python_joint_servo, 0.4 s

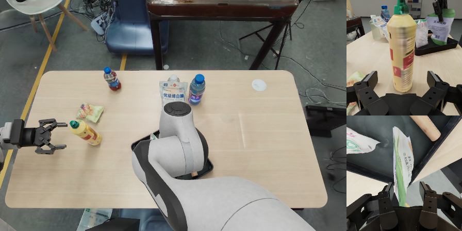R joints 15 -2 17 -143 17 124 1, 309 -6 153, -36 6 -93, -42 -90 11, 46. L joints 28 39 24 -112 -60 79 116, 423 442 120, 22 -92 -31, -97 -23 0, 85. Camera 223 -32 895, 38 3 -92, 8 -100 -1
right.servo_j([0.263, -0.029, 0.292, -2.493, 0.297, 2.159, 0.017])
right.gripper.move(0.046)
left.servo_j([0.482, 0.672, 0.422, -1.962, -1.039, 1.378, 2.026])
left.gripper.move(0.085)

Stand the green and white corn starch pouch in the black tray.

right.servo_j([0.262, -0.020, 0.292, -2.467, 0.290, 2.143, 0.025])
